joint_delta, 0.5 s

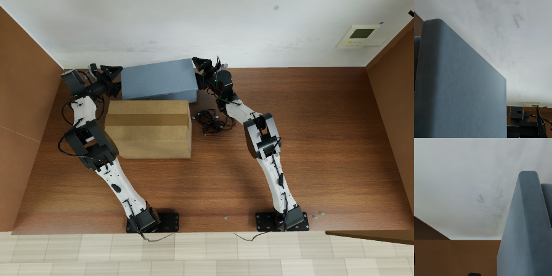R joints 23 154 116 38 -20 92, 639 86 159, 73 68 0, -1 2 -100, 94. L joints 29 143 117 -11 66 -45, 590 412 163, 74 -63 -24, 6 -29 95, 94. Camera 6 44 902, 37 -1 -93, -1 -100 0

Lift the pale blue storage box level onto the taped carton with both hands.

R505455500481495502500 L494475516470514499500
